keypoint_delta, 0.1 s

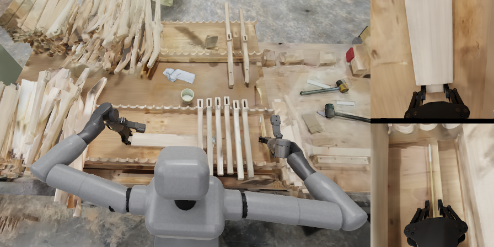R 425 1103 537, 2 81 59, 100 0 -4, 20. L -312 1100 532, 17 98 -1, -5 0 -100, 40. Camera 1117, -1 87 50, 100 1 0

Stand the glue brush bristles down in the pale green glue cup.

R500503500506499500493499500 L500500500500500504499500495
